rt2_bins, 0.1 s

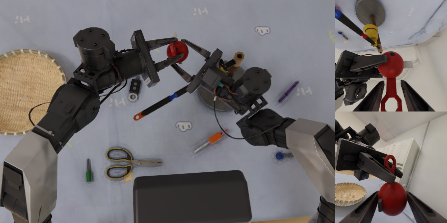R 464 -17 331, 67 74 8, 68 -65 35, 49. L 456 -6 369, 35 -92 -18, 92 30 26, 32. Camera 168 32 1002, 23 -2 -97, -8 -100 0

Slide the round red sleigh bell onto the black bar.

0 128 128 127 128 129 128 238 124 139 128 128 129 128 168
